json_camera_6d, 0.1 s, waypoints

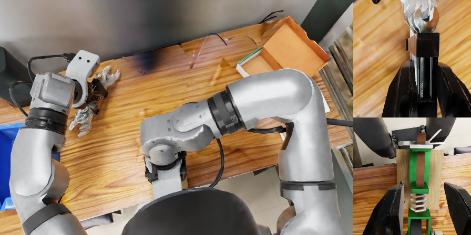R -17 126 582, 4 56 83, -99 13 -3, 41. L -199 -53 694, 17 -1 99, 92 35 -15, 19. Camera 698, 0 -31 -95
{"right": {"position": [-0.017, 0.126, 0.582], "rotation": [0.128, 0.821, -0.556, -0.991, 0.131, -0.034], "gripper": 0.041}, "left": {"position": [-0.199, -0.053, 0.694], "rotation": [0.346, -0.936, -0.071, 0.923, 0.353, -0.153], "gripper": 0.019}}

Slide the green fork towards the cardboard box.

{"right": {"position": [-0.017, 0.126, 0.582], "rotation": [0.130, 0.823, -0.553, -0.991, 0.130, -0.039], "gripper": 0.040}, "left": {"position": [-0.205, -0.057, 0.696], "rotation": [0.372, -0.925, -0.079, 0.917, 0.379, -0.122], "gripper": 0.000}}
